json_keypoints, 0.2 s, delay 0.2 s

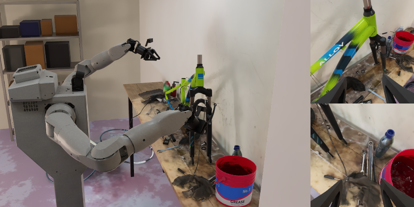R 717 -298 331, 58 44 -69, 63 -78 3, 54. L 596 328 579, 76 -54 -36, -58 -82 1, 50. Base. Camera 208 -1832 1067, 16 93 -34, 99 -17 0
{"right": {"points": [647.4, -350.7, 413.3, 693.3, -268.9, 329.8, 739.8, -326.7, 331.6]}, "left": {"points": [504.6, 392.4, 621.9, 576.1, 299.1, 579.3, 616.3, 356.1, 579.0]}, "base": [0.0, 0.0, 0.000]}

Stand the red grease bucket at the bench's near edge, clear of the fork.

{"right": {"points": [707.0, -392.0, 397.5, 730.7, -316.5, 299.8, 784.2, -368.5, 301.1]}, "left": {"points": [500.5, 396.8, 623.3, 572.5, 303.5, 581.5, 612.7, 361.3, 581.1]}}
